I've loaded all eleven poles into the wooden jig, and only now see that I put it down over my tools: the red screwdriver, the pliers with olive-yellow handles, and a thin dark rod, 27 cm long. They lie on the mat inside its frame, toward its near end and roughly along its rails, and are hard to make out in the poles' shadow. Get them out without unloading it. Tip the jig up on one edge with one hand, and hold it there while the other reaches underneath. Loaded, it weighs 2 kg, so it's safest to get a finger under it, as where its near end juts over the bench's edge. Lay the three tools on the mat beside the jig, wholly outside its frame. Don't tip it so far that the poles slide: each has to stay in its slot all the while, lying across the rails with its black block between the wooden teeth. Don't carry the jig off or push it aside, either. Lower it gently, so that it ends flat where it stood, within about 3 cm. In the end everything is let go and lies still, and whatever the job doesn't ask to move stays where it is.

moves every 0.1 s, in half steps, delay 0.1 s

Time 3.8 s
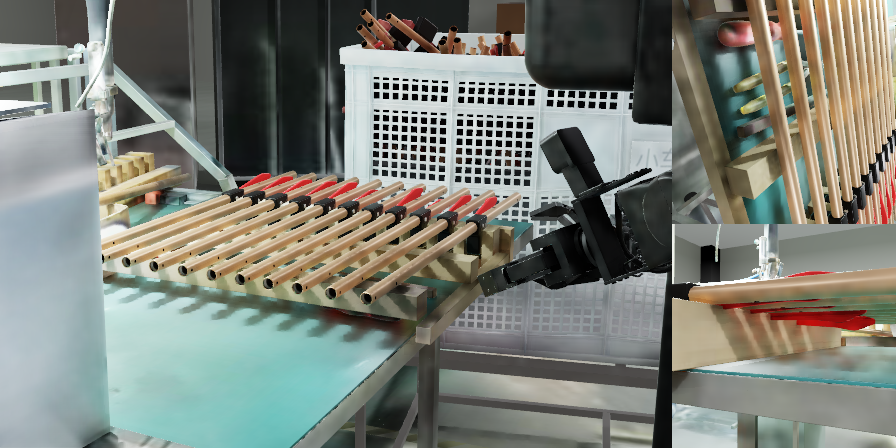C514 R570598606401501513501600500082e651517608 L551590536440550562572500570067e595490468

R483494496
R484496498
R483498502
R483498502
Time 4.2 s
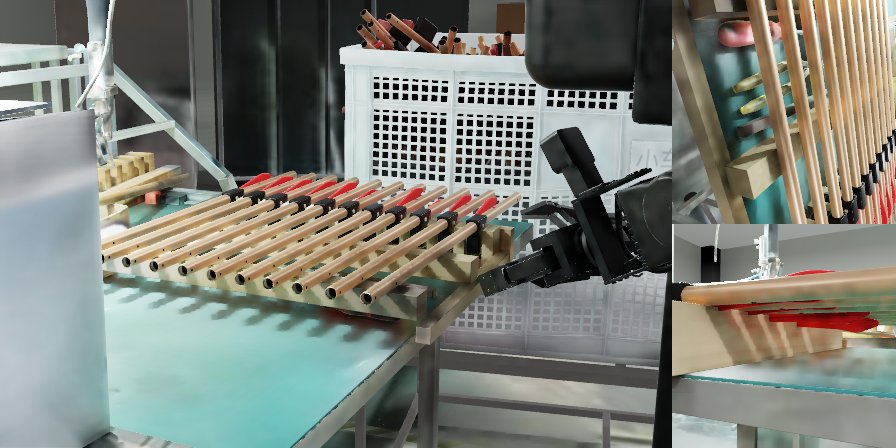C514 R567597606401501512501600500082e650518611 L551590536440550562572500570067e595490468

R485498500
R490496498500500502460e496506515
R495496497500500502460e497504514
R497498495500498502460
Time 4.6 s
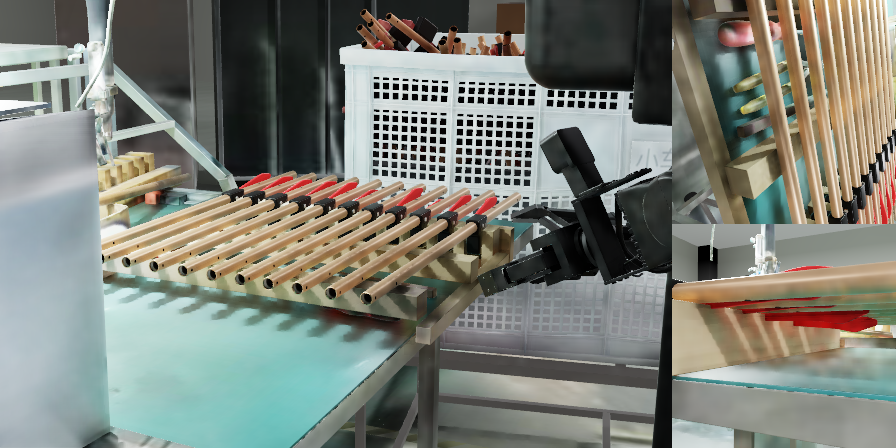C514 R565597606401500513501600500061e650519612 L551590536440550562572500570067e595490468

R499498498500498500460
R499498498500498500460
R499498498500500502460
R499498498500500502460
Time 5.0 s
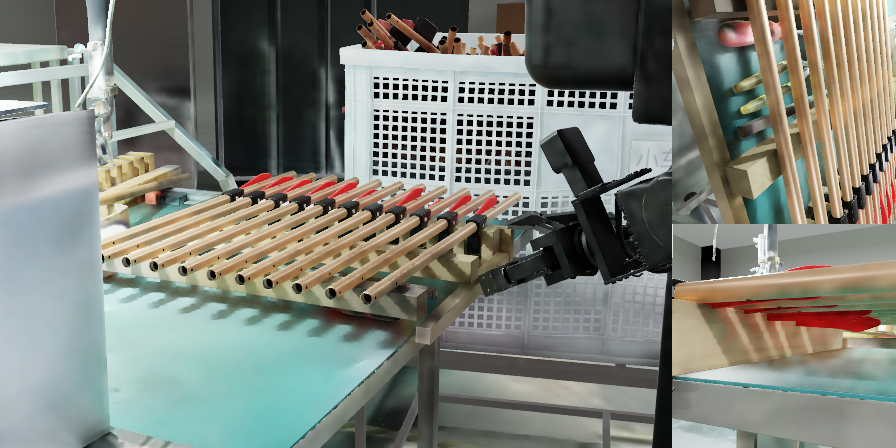C514 R565598606401501512501600500049e650519613 L551590536440550562572500570067e595490468

hold
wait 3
R499492498498500500490
R499484498499500498490
R498468500497500495490
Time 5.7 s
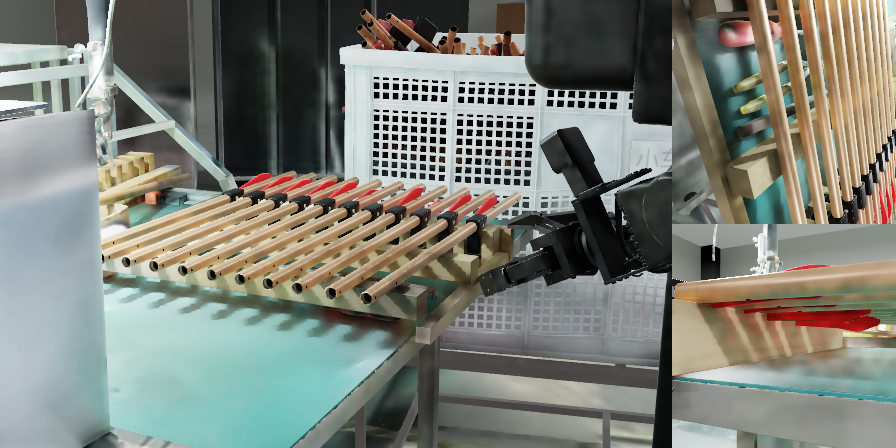C514 R565597606401501512501600500049e651518613 L551590536440550562572500570067e595490468

R498456501496500493490
R496442501496500491490
R493434502494500490490
R491422504494500490490
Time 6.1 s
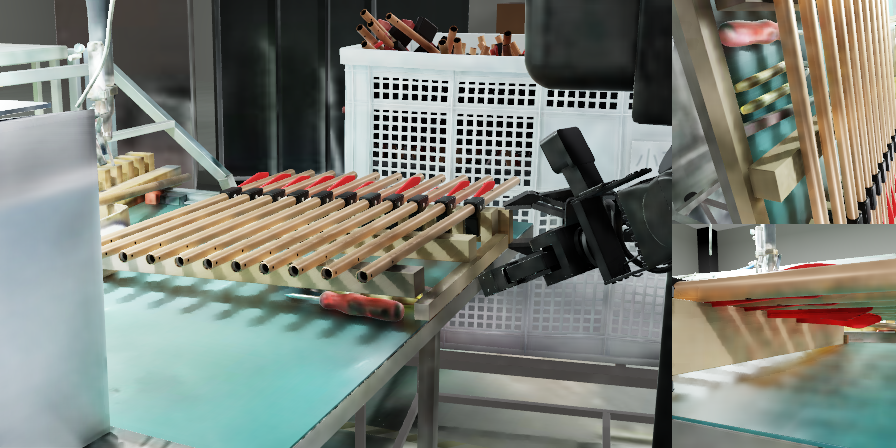C514 R564589606401509512509600497050e658511616 L551590536440550562572500570067e595490468

R488416505493500488490
R485410509493500488490
R483408510493500486490
R479408511493502486490
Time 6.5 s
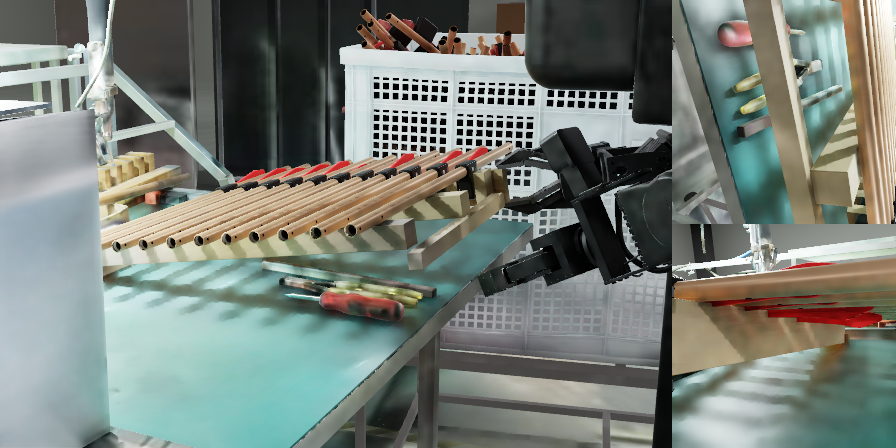C514 R561574607403521511521597491050e667500622 L551590536440550562572500570067e595490468

R476410512493502488490
R473414516493500488490
R471416515493500488490
R471422515495500488490
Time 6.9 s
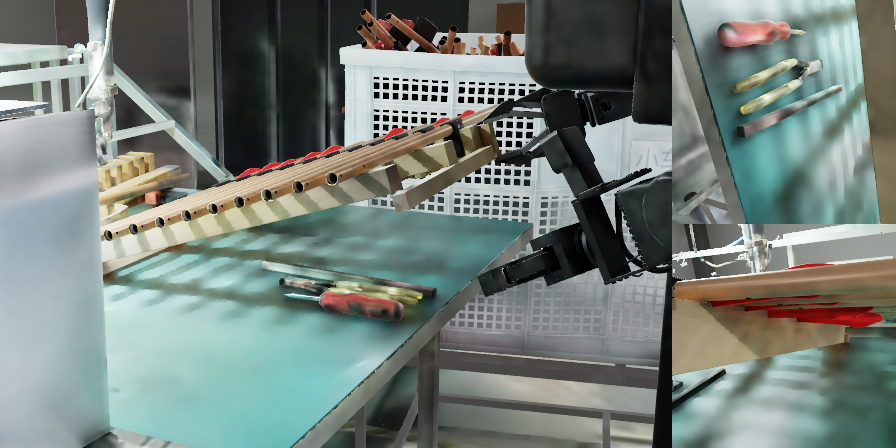C514 R557558609406534509532594486050e672490627 L551590536440550562572500570067e595490468

R471428515494502490490
R476440514496502493490e509478498
R478448515495500495490
R482460512
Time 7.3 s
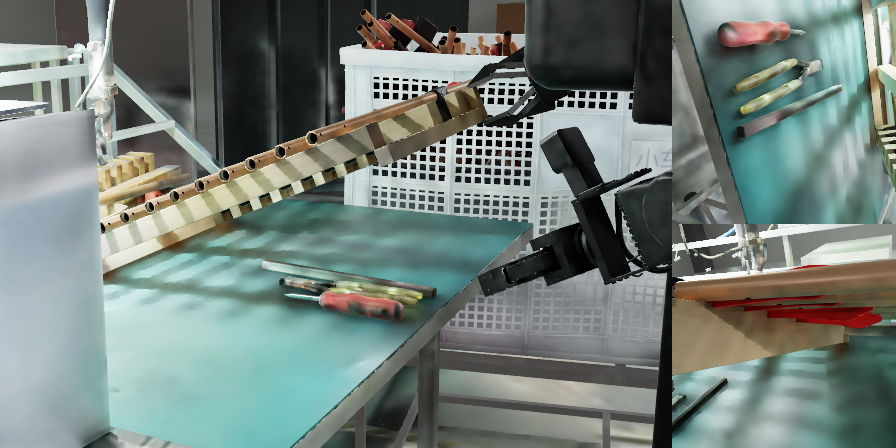C514 R552547611410542508540590483050e674486629 L551590536440550562572500570067e595490468

R487470509500502500490
R492482506
R495488505
R495490505
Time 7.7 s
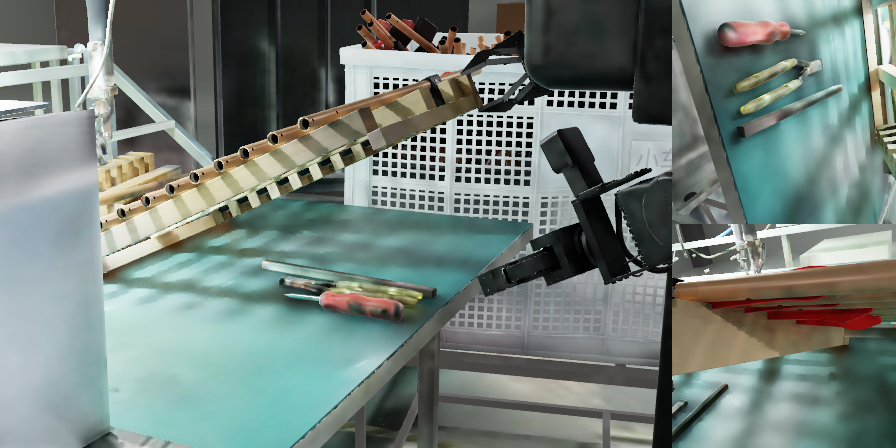C514 R550543612411544508542589481050e674485629 L551590536440550562572500570067e595490468

R497490505
R497492503
R497492503
R497492503
R497494503
R497496503
hold
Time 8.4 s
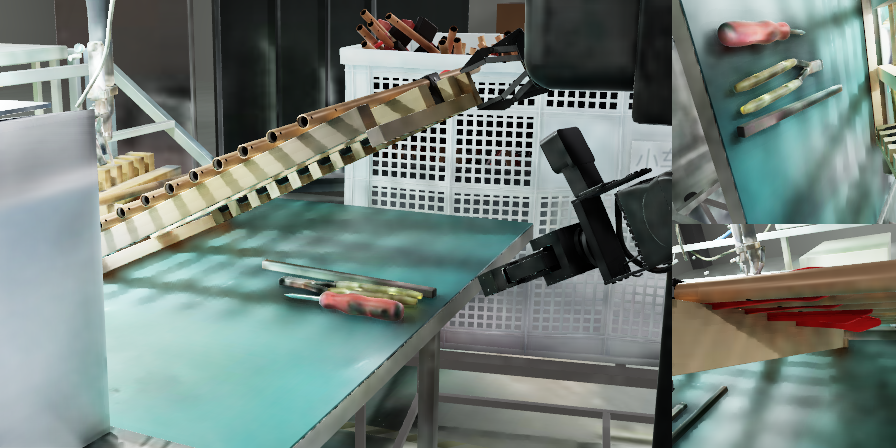C514 R550542612410544508542589481049e674485628 L551590536440550562572500570067e595491468

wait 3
L479502503501496502482
L457504506503490505482
L425506510504480507489
L404508510506474510500
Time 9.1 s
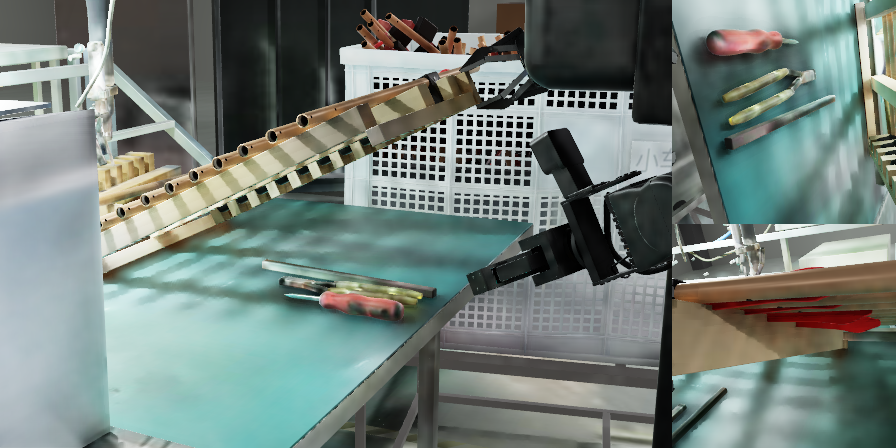C514 R550542613410544508542589481049e674485628 L547590537437548561570500572052e595492469

L393506516508474510500e479554519
L393508516508474510500e470558519
L417504516508482510500
L439506511504486507500
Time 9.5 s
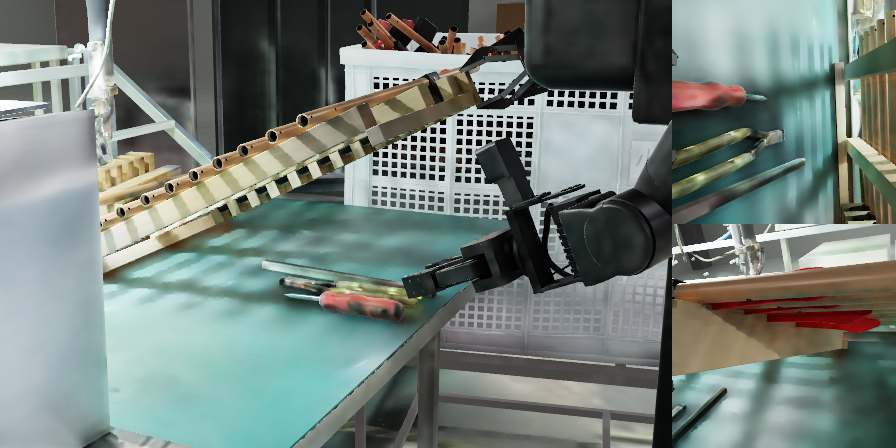C514 R550542613410544508542589481049e674485628 L525591539422540549553500585050e592502473

L468504504501492502500
L487502501e486508497
Le487502493
hold
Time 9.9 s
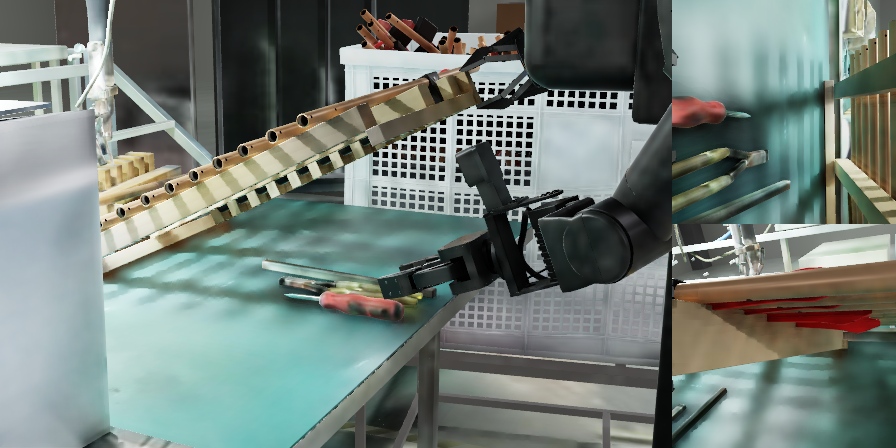C514 R550542613410544508542589481049e674485628 L519591540419537545548500588050e590506476

hold
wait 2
L490512506
L479522511
L470530519
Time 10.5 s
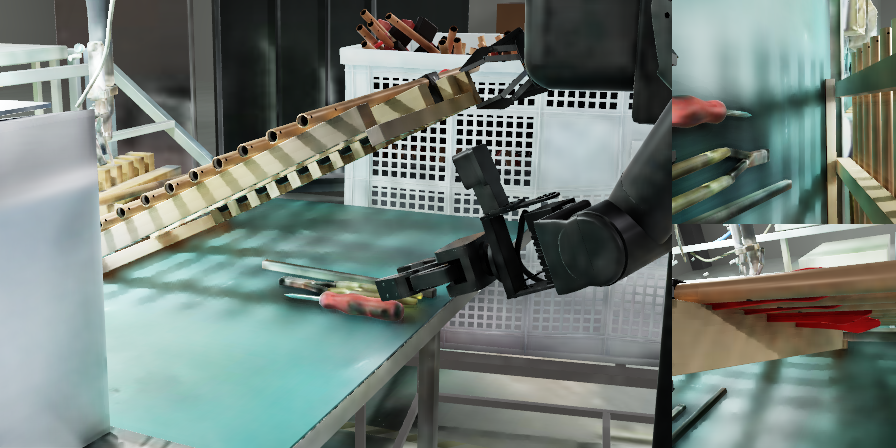C514 R550542613410544508542589481049e674485628 L518593541419538545549500587050e589507476

L470530521e465534509
L475522518e464528503
L480518515
L484518513
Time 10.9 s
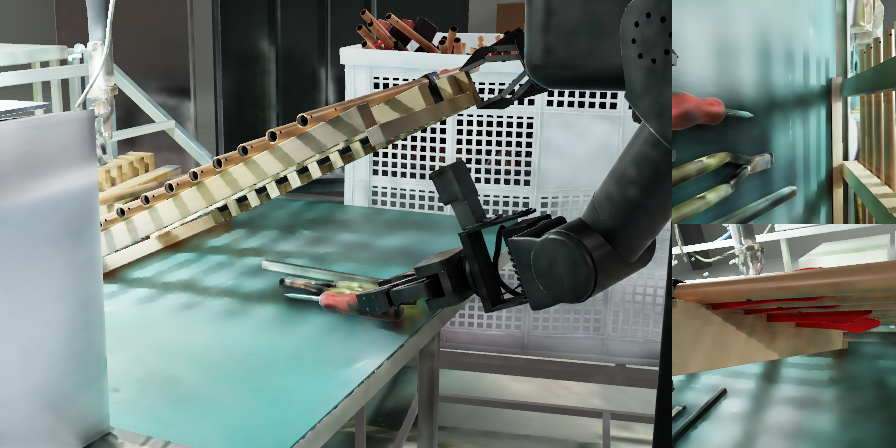C514 R550542613410544508542589481049e674485628 L512598544419538545549500587050e584513478

L487514509
L495506505500502500460
L500504502500502500460e489504495
L502502499500500500462e491502496
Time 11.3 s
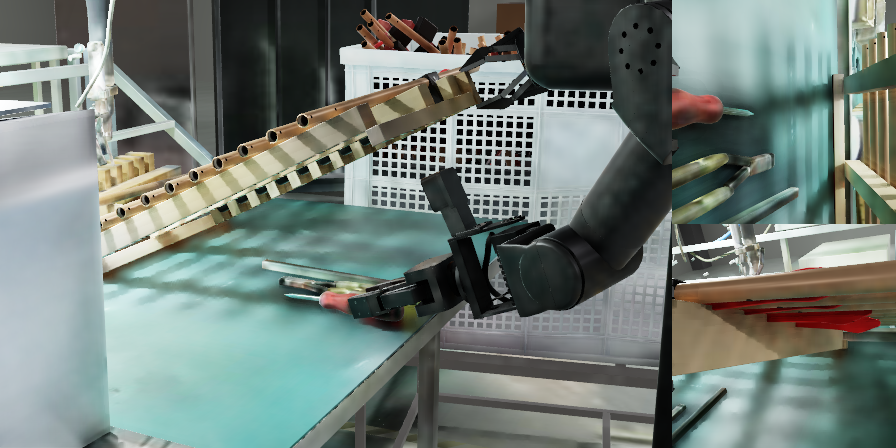C514 R550542613410544508541589481049e674485628 L510600546419537546549500587031e582515479

L500500500500500500477
L500500500500500500477
L500500500500500500477
L500484500
L500468500
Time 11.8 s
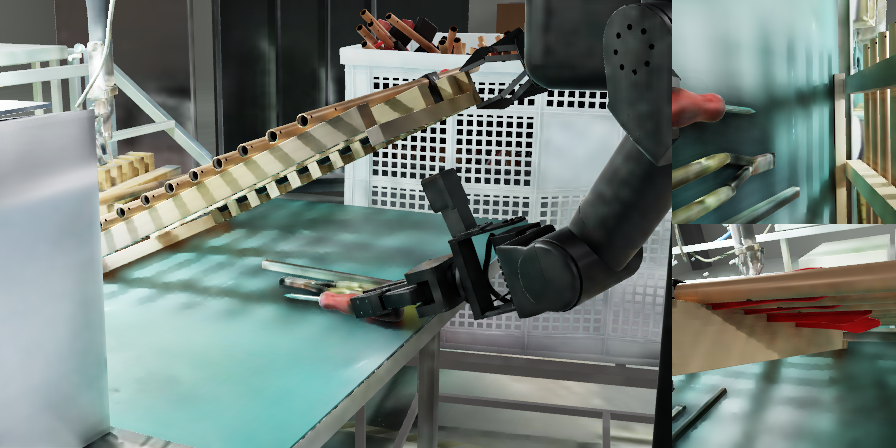C514 R550542613410544508541589481049e674485628 L510600546419537546549500587024e581515478

L502476499
L503492497
hold
hold
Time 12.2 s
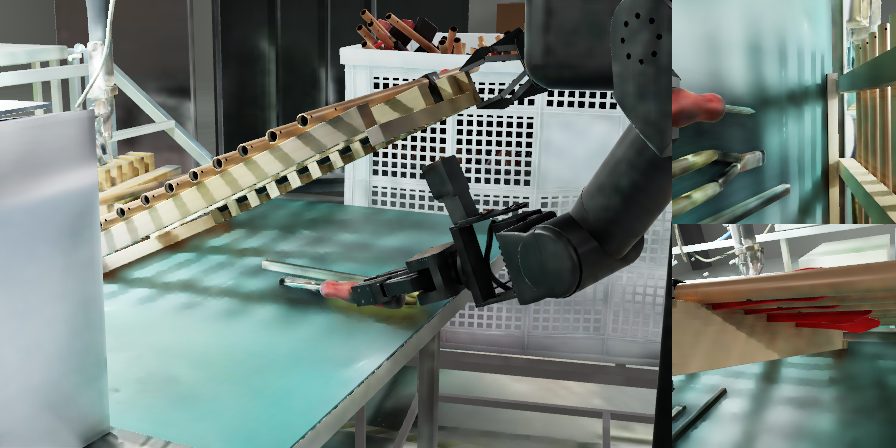C514 R550542613410544508541589481049e674485628 L511596546419538546549500587024e581513476

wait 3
L491500485
L483500469
L472498447
L467500434500498500490
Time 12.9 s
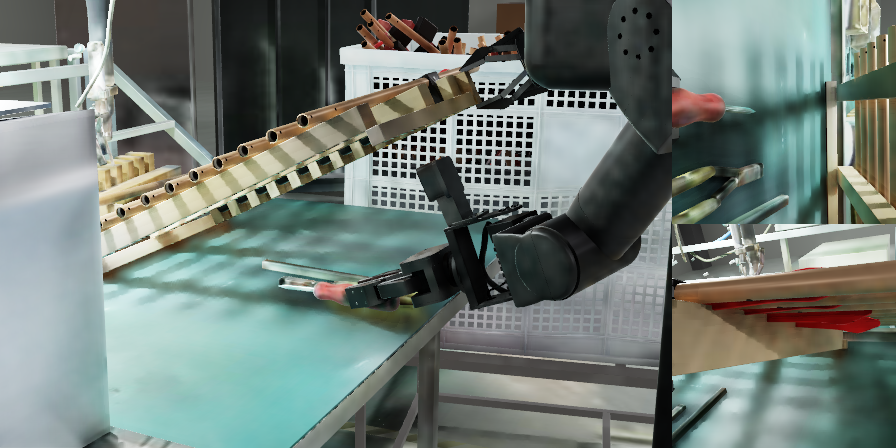C514 R550542613410544508541589481049e674485628 L508596541419537546549500587024e580512474

L457500417
L453498409
L447498402498498501490
L447498402
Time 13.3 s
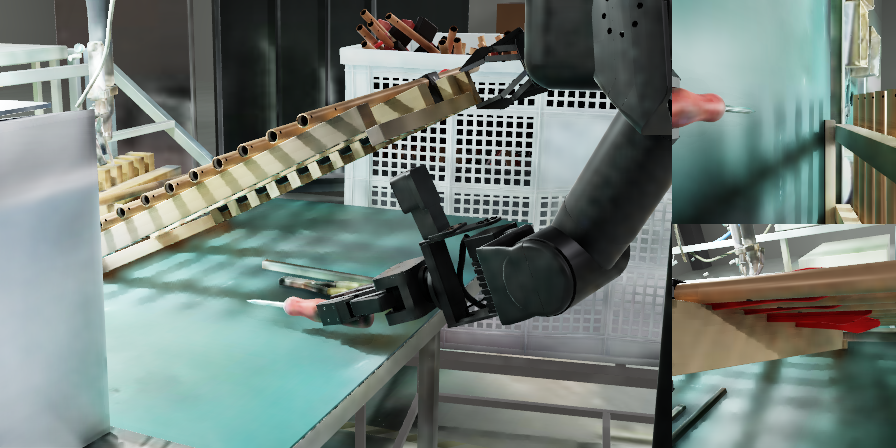C514 R550542613410544508541589481049e674485628 L499596524419537544548499588024e575509468

L444498405
L440498406498498501490
L436496411e476498490
L433496417
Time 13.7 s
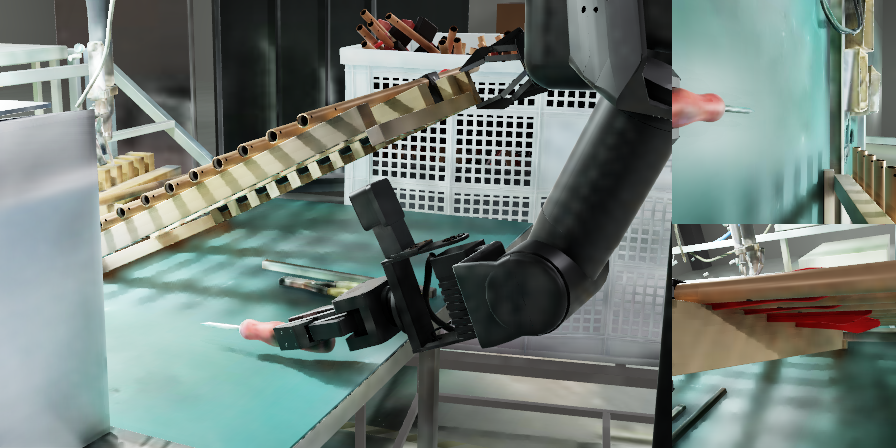C514 R550542613410544508541589481049e674485628 L487595505418538543547499589024e568507463

L440504427
L449510441500498502490
L466518464
L476522479
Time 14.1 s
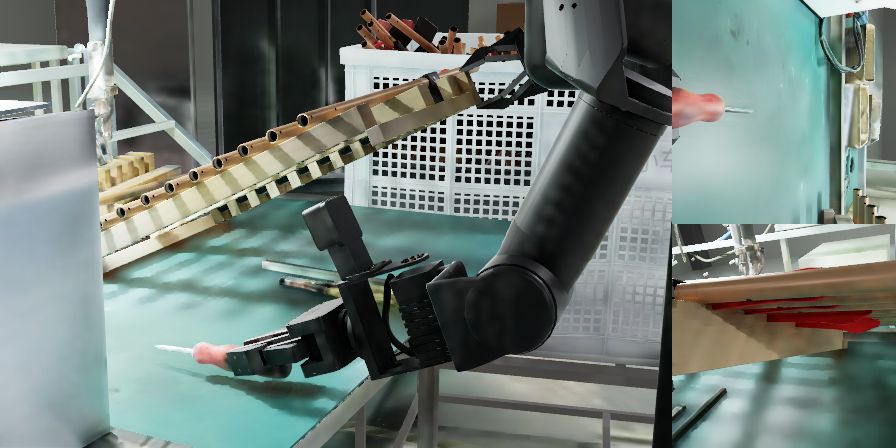C514 R550542613410544508541589481049e674485628 L477597491418538543546499589024e564509463

L489516493
L496510499
L500504502500500500523
L500502502500500500523
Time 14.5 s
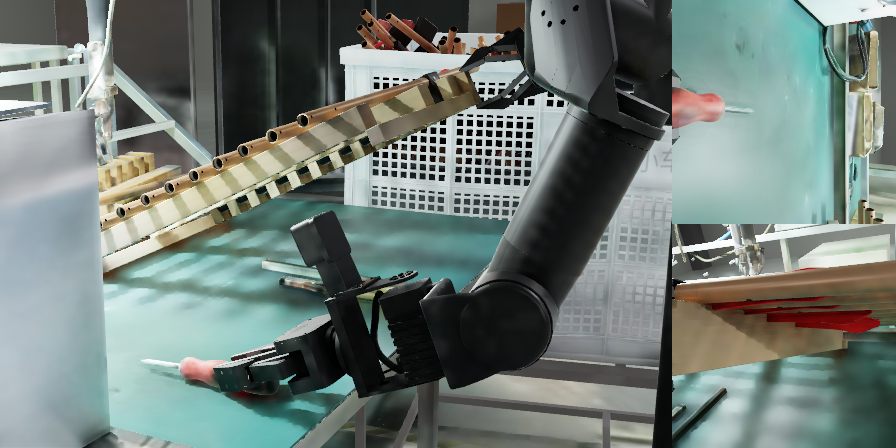C514 R550542613410544508541589481049e674485628 L475600489417537542545500589025e562512466

L500502502500500500519
L501502502500500500505
hold
hold
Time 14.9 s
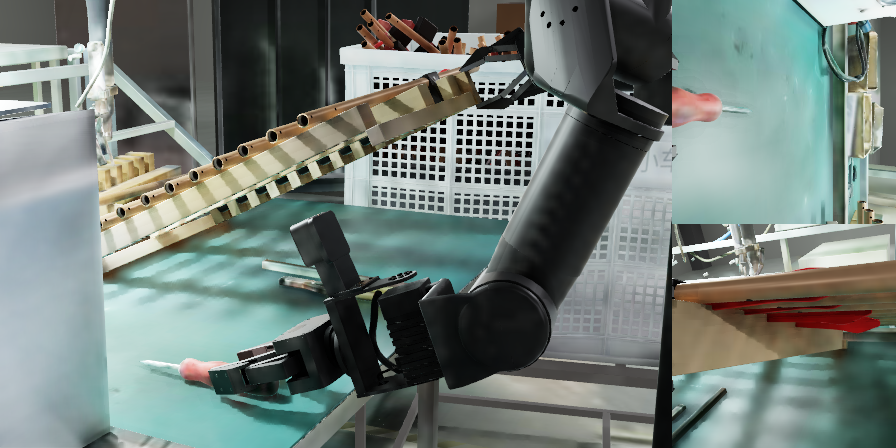C514 R550542613410543508541589481049e674485628 L474600490417537542545500589045e562512466

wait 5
L507480496
L517462490
L533452507
L549450527
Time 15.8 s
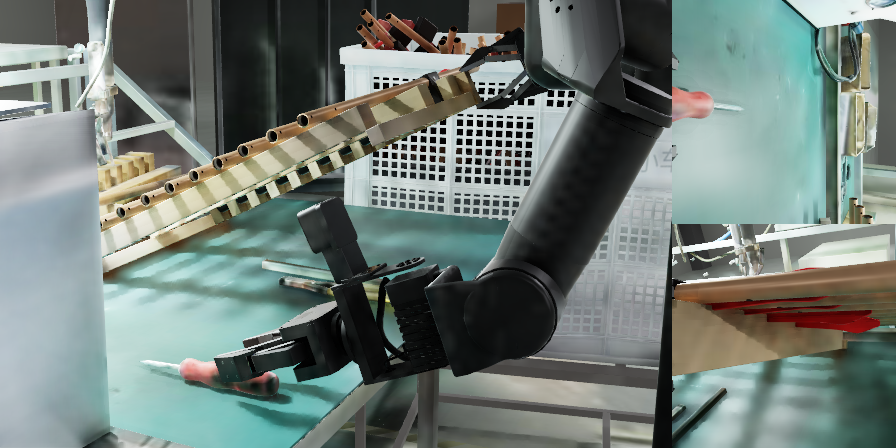C514 R550542613410543508541589481049e674485628 L476595490417537542545500589045e564508463

L557472566
L557496591500504498500
L553504607
L549504606502502499500
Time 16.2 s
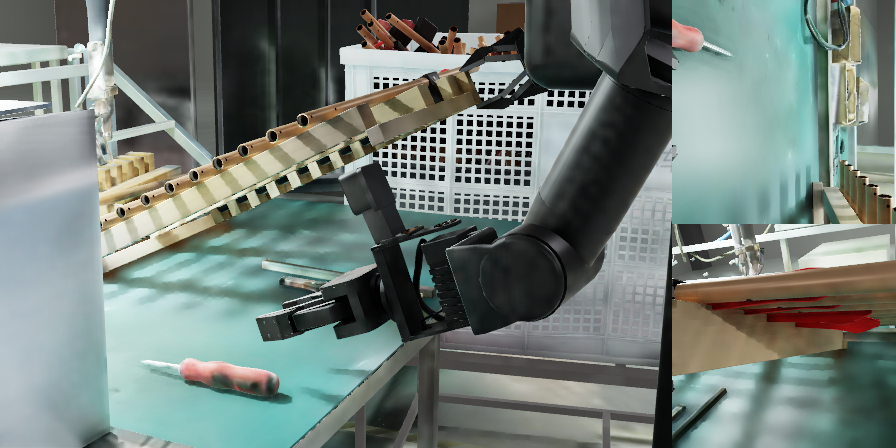C514 R550542613410543508541589481049e674485628 L485590501417537542546501589045e569502460

L547502607502504499482
L545502607502502499482
L545502607502502499488e541524540
L544502608e544526546
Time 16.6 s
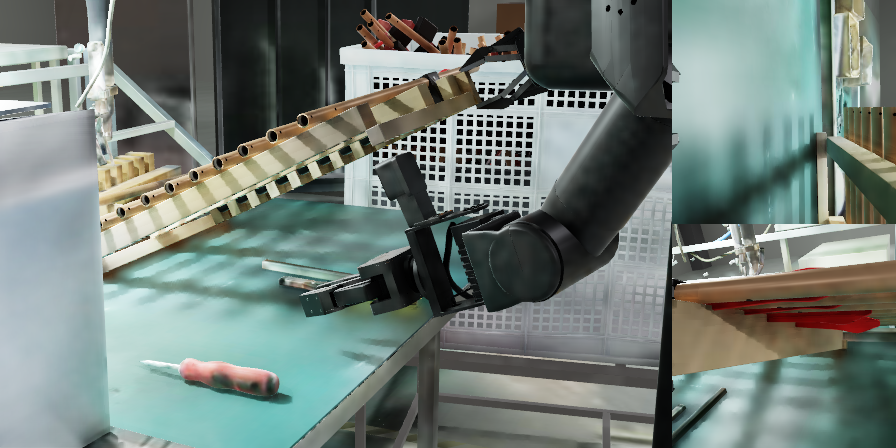C514 R550542613410543508541589481049e674485628 L497592525419538545549501587030e575506466

L543502604
L544500608502502500500
L544502608
L542502608
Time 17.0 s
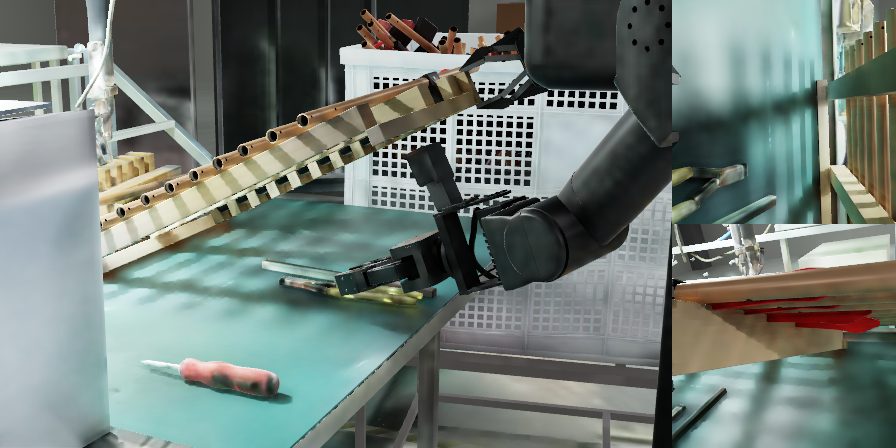C514 R550542613410543508541589481049e674485628 L507593547419538546550501587028e582511475

L541502604502502499500
L541504599e496530538
L532504576e485526525
L525500564
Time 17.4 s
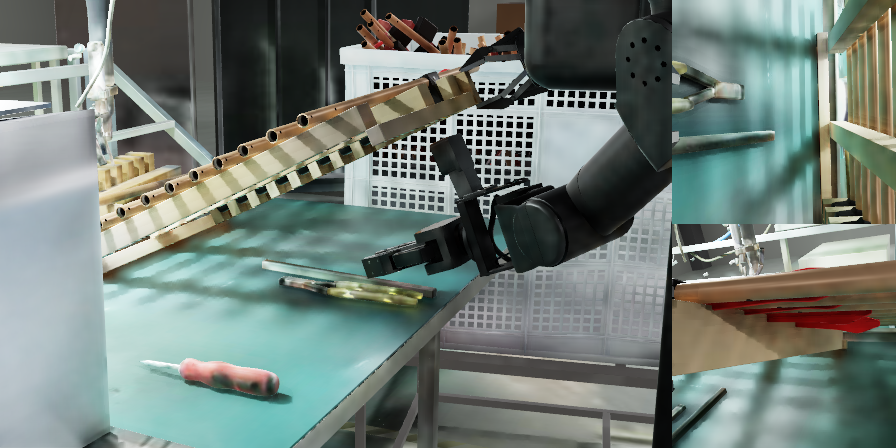C514 R550542613410543508541589481049e674485628 L515593567420538546550500587028e585517484

L512502532
L503502511e492504500
Le491502494
hold
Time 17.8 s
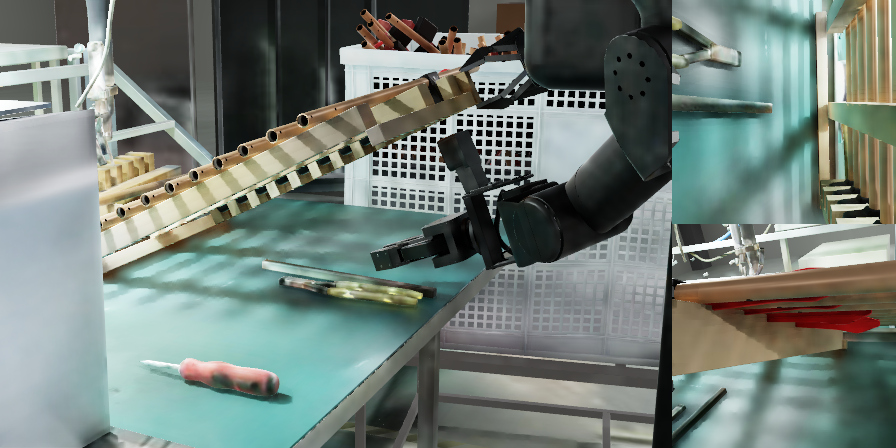C514 R550542613410543508541589481049e674485628 L518593573420537547550500586028e584519487

hold
hold
L489508503
L479514509
L462516519
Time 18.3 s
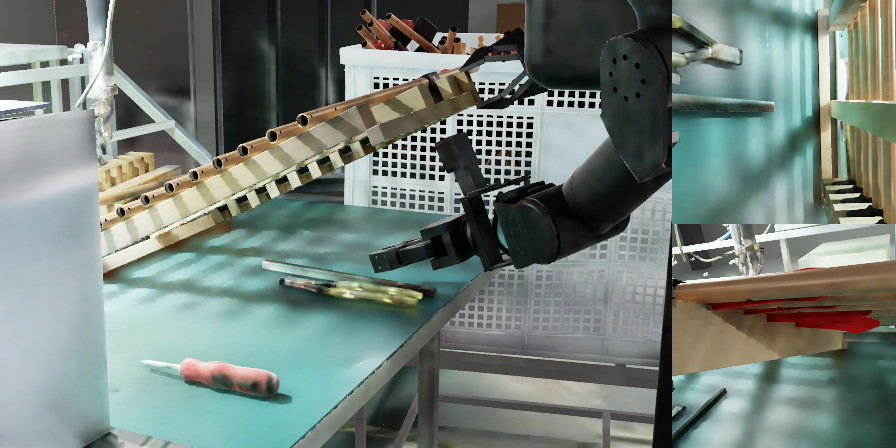C514 R550542613410543508541589481049e674485628 L517594574420538547551500586028e582520487

L454518525e451530514
L449516528e443532512
L453516531
L463512524
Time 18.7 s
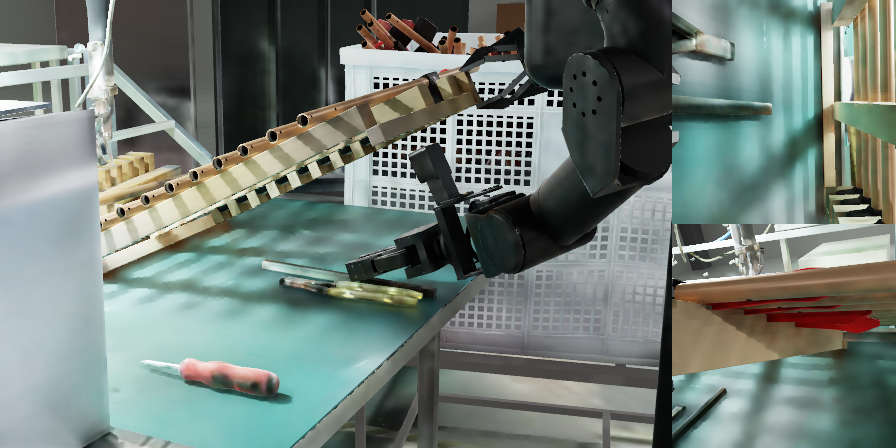C514 R550542613410543508541589481049e674485628 L508599578420538547551500586028e575525490

L473508518
L485504511500500500472e477510502
L493500504500500500472e480506497
L500498502500502502484
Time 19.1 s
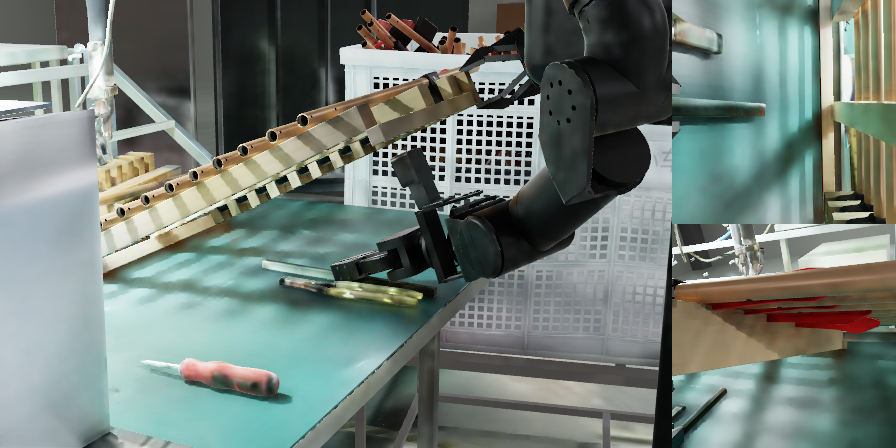C514 R550542613410543508541589481049e674485628 L504600581420538547550500586014e571528493

L500500500502500500489
L500500500502500500489
L500500500500500500489
L510492494
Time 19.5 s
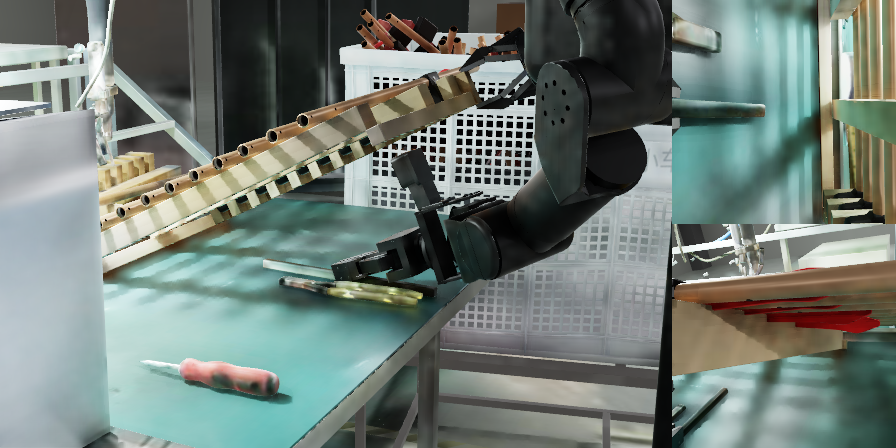C514 R550542613410543508541589481049e674485628 L504600581420537547551500586013e570528492

L521484489
L531478483
L534478482
L532480481e500484469
